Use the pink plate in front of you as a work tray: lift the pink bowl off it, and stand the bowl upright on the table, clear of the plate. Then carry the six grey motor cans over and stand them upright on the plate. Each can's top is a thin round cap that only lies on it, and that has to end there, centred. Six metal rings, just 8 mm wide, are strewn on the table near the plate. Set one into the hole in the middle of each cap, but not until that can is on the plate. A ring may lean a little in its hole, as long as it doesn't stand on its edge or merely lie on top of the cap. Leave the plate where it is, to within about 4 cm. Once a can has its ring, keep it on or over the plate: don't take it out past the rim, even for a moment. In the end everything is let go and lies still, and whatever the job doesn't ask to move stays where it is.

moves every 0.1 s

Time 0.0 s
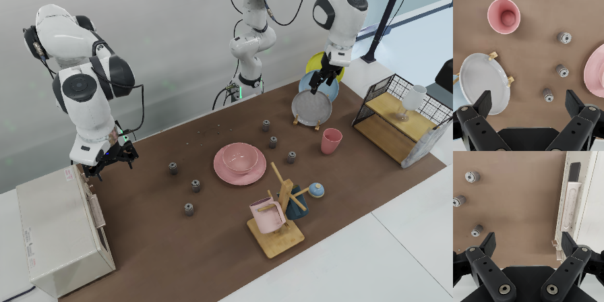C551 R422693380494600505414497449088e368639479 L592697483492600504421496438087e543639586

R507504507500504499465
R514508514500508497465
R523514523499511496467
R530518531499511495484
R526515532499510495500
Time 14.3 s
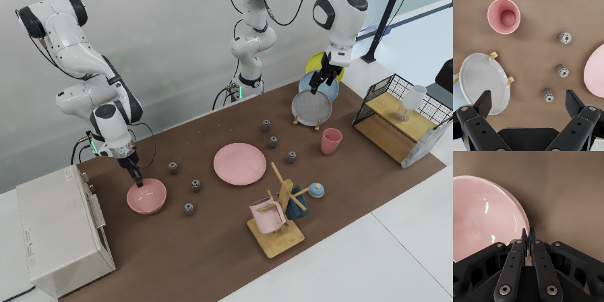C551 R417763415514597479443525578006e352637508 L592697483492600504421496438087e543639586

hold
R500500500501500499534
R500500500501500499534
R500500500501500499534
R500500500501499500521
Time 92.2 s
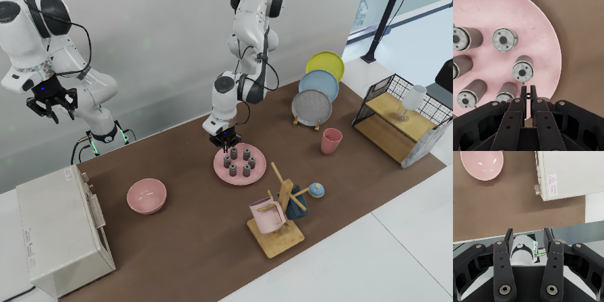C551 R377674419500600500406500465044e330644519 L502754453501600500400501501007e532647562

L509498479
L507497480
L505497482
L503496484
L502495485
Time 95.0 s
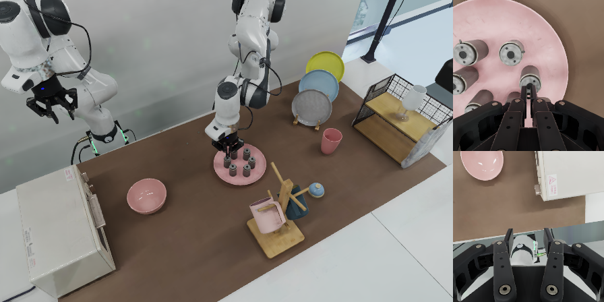C551 R377674419500600500406500465044e330644519 L504755449501600502400501504007e534650558

L499509496
L499508496
L499507496
L499507496
L499507497
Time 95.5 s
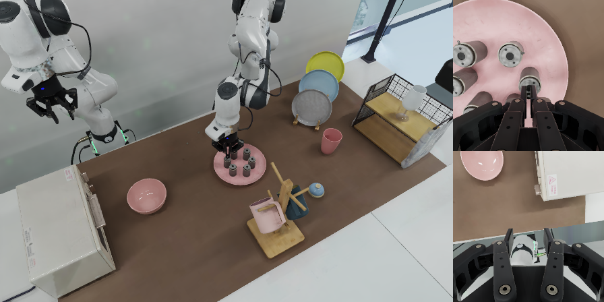C551 R377674419500600500406500465044e330644519 L504756449500600501400500503007e534650558

L499505497
L500503498
hold
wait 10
L499500500
hold
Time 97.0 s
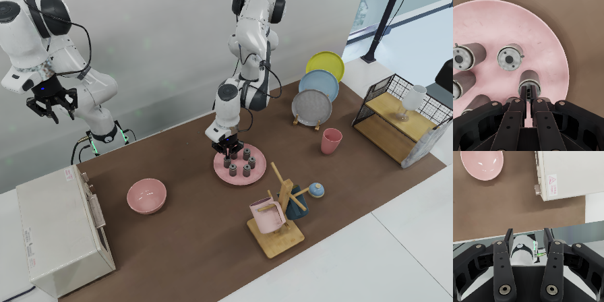C551 R377674419500600500406500465044e330644519 L504758448500600500400500503007e534650557

hold
hold
hold
hold
L500500500500500500514
L500500500500500500506
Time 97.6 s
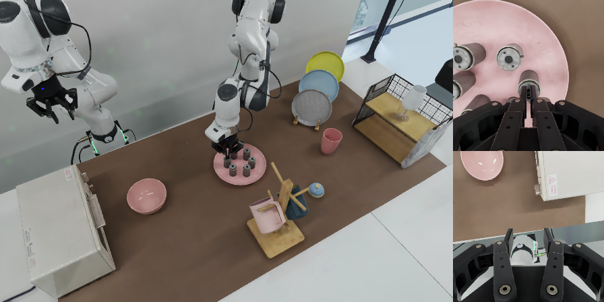C551 R377674419500600500406500465044e330644519 L504758448500600500400500503012e534650557

L500500500500500500506
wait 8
L500497500
L500494500
L500493501
L500493503
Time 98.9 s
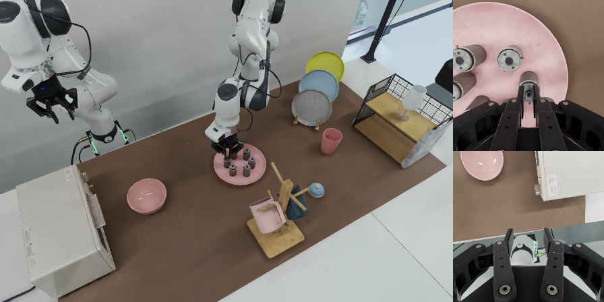C551 R377674419500600500406500465044e330644519 L504757447500600499400500503013e534650557

L500495504
L501496505
L501497505501500500486
L501498505501500500486
L501500505501500500488
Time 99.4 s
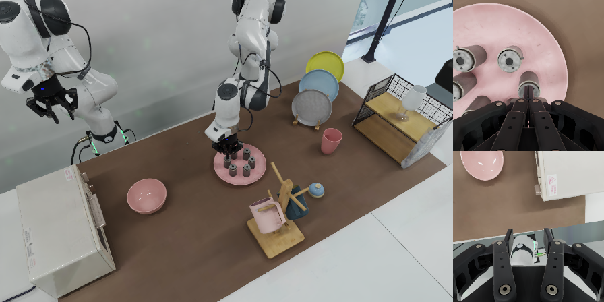C551 R377674419500600500406500465044e330644519 L504757447500600499400500503000e534650557

L501502505
L501504505
L500506505
L501506505
L500506505
L500505504
L500504504
L500504504
L500504504
L500504503
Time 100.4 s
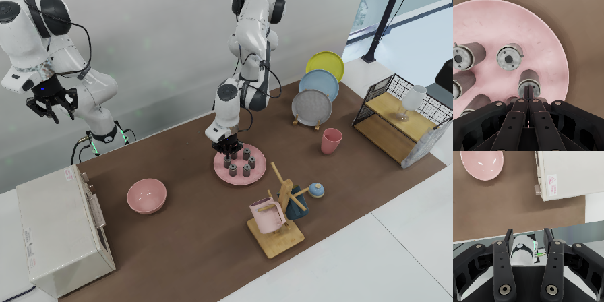C551 R377674419500600500406500465044e330644519 L504758448500600500400500503000e534650557

L500502502
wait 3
L500492500
L500484500
L497480512
L495476525
L491479540
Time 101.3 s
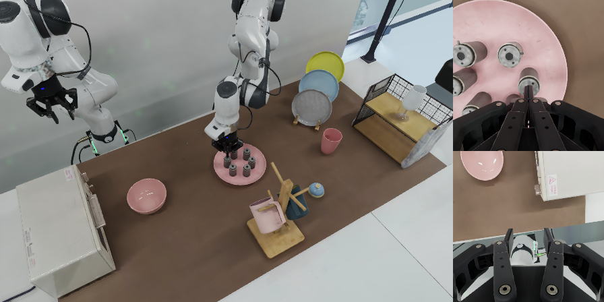C551 R377674419500600500406500465044e330644519 L504755450501600499400501503000e533649560

L489483553
L489488556
L490491557
L490494556
L490495553
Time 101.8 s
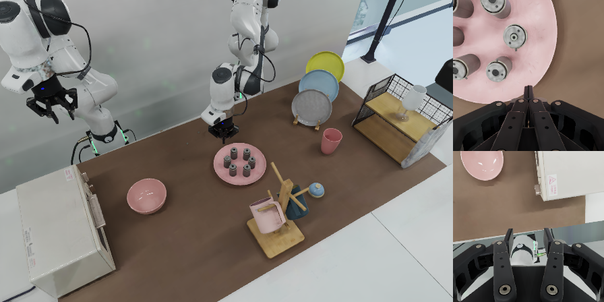C551 R377674419500600500406500465044e330644519 L500753467501600501400501503000e530642573

L489499552
L489503552
L489505549
L490510547499499501525
L491512542499499501525
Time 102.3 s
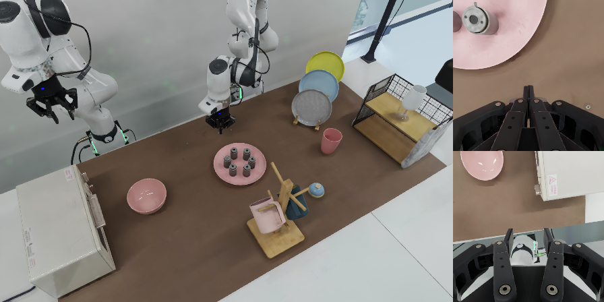C551 R377674419500600500406500465044e330644519 L496757483501600501400501503008e528639585

L491513536499499501523
L493508526499500502511
L493506521
L494505518
L493504517
